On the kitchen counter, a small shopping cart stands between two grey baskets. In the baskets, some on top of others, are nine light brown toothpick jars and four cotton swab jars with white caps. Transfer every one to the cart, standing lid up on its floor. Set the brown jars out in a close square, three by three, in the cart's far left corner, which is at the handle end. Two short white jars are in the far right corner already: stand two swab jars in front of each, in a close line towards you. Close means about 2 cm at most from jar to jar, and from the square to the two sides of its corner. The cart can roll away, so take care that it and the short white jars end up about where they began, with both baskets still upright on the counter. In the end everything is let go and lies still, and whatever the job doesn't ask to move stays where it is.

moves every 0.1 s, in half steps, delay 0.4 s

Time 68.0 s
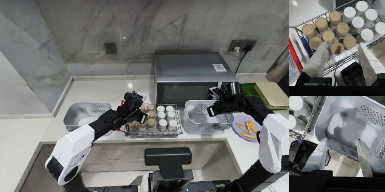C546 R584653367478582553592500539058 L496649361539567563585501447057

done
